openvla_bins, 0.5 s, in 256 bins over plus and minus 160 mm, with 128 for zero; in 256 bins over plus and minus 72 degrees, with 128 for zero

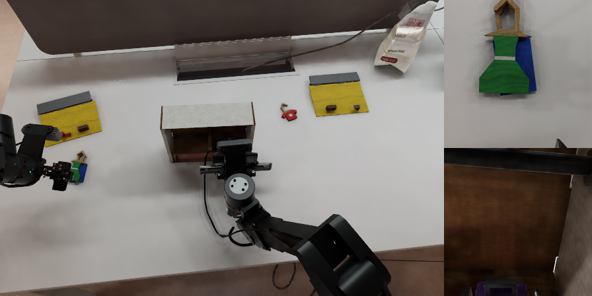R 28 -12 815, -6 -81 59, 100 -5 4, 36. L -389 64 739, 5 18 98, 99 13 -8, 67. Camera 756, 0 -50 -87

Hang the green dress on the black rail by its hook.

130 148 115 128 128 128 103 129 134 153 126 130 129 165
